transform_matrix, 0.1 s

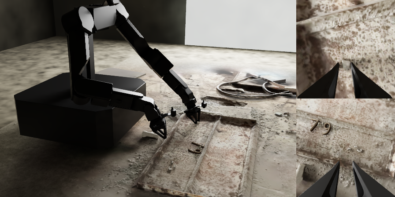R 467 -239 147, 43 12 -89, 27 -96 0, 32. L 516 270 18, 42 -10 -90, -24 -97 -1, 31. Camera 911 -1661 879, -33 88 -34, 94 35 0
right matrix: 0.860 0.270 0.434 0.467 0.241 -0.963 0.123 -0.239 0.451 -0.001 -0.893 0.147; gripper: 0.032
left matrix: 0.874 -0.241 0.422 0.516 -0.219 -0.971 -0.099 0.270 0.433 -0.006 -0.901 0.018; gripper: 0.031

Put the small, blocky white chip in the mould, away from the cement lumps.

right matrix: 0.859 0.270 0.434 0.467 0.241 -0.963 0.123 -0.239 0.451 -0.001 -0.893 0.147; gripper: 0.033
left matrix: 0.875 -0.232 0.426 0.521 -0.205 -0.973 -0.108 0.268 0.439 0.008 -0.898 0.031; gripper: 0.032
